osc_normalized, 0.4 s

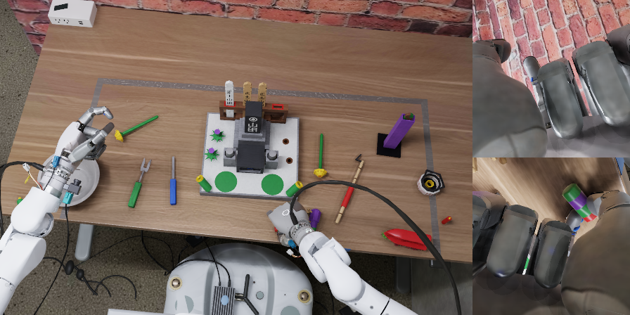R 346 -93 8, 0 1 -100, -95 -31 0, 11, tips -20 -153 235, -19 -171 236, -2 -142 143, 18 -144 136, 36 -150 126. L 482 331 322, 36 -92 17, 89 29 -34, 19, tips -44 149 230, -43 174 229, -14 143 136, 7 145 130, 26 152 122. Camera -9 -10 1352, 38 4 -92, 10 -100 0

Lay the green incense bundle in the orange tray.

[0.001, 0.003, 0.218, 0.003, -0.005, -0.002, 0.90, 0.000, 0.000, 0.000, 0.000, 0.000, 0.000, 0.000, 0.000, 0.000, 0.000, 0.000, 0.000, 0.000, 0.000, 0.000, 0.000, 0.000, 0.000, 0.000, 0.000, 0.000, 0.56, 0.000, 0.000, 0.000, 0.000, 0.000, 0.000, 0.000, 0.000, 0.000, 0.000, 0.000, 0.000, 0.000, 0.000, 0.000]
